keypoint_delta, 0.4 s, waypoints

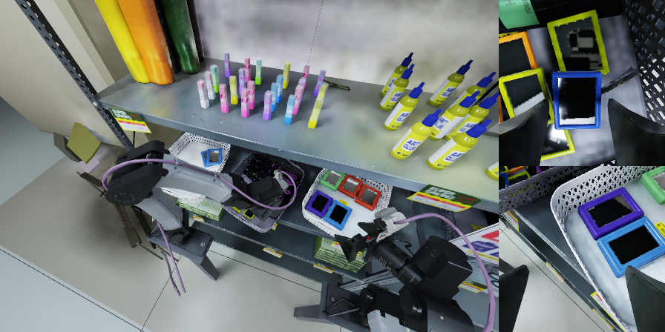R 297 550 191, -37 34 86, 92 0 40, 87. L 53 671 316, 44 82 36, 62 1 -78, 51. Camera 700, 0 79 62, 100 0 0

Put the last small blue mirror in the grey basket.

R500508499500499499490500499 L485472508499498507504498499
